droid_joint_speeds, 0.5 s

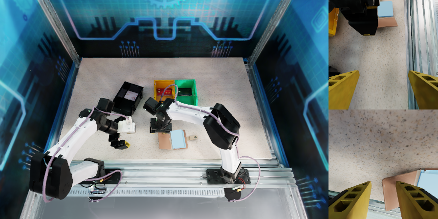R joints 54 113 81 -50 -7 53, 214 28 45, -3 18 -98, 4 -98 -18, 43. L joints -14 66 41 -56 34 71, 170 168 106, 1 -57 -82, -100 -3 1, 91. Camera -172 2 942, 50 0 -87, 0 -100 1

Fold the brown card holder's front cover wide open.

[0.02, 0.06, -0.04, 0.11, 0.01, 0.02, 0.52, 0.00, 0.00, 0.00, 0.00, 0.00, 0.00, 0.02]
